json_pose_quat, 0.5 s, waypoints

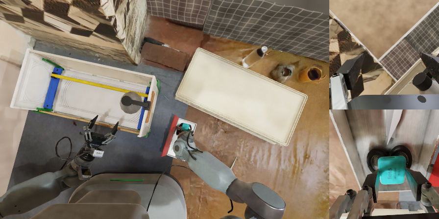R 286 -303 32, 29 -10 -95, 32 95 0, 41. L 327 37 415, 79 -55 27, -26 -70 -67, 89. Camera 303 -199 1137, 9 2 -100, 0 -100 -2
{"right": {"position": [0.286, -0.303, 0.032], "rotation": [0.151, 0.158, 0.975, -0.027], "gripper": 0.041}, "left": {"position": [0.327, 0.037, 0.415], "rotation": [0.065, -0.468, 0.385, -0.793], "gripper": 0.089}}

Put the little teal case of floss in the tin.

{"right": {"position": [0.284, -0.303, 0.030], "rotation": [0.150, 0.158, 0.976, -0.028], "gripper": 0.066}, "left": {"rotation": [0.064, -0.468, 0.385, -0.793], "gripper": 0.088}}
